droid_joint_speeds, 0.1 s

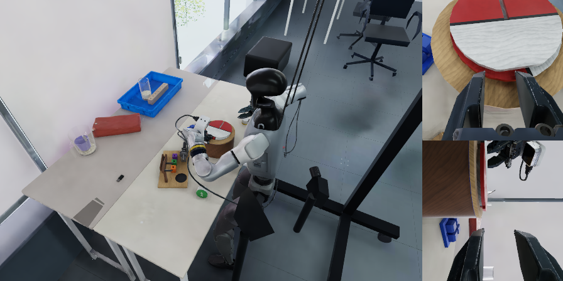R joints 52 -70 -18 -10 -61 -44 -58, 150 -198 128, 66 75 0, 1 0 100, 26. L joints -56 45 -41 -10 -32 37 -68, 237 -12 118, -20 -77 -61, -97 22 4, 26. Camera -102 813 966, 26 -66 -70, -93 -38 1

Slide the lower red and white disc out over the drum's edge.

[-0.19, 0.05, 0.19, 0.09, -0.09, 0.03, -0.01, 0.69, -0.02, -0.16, -0.04, -0.14, -0.04, 0.21, 0.21, 0.68]
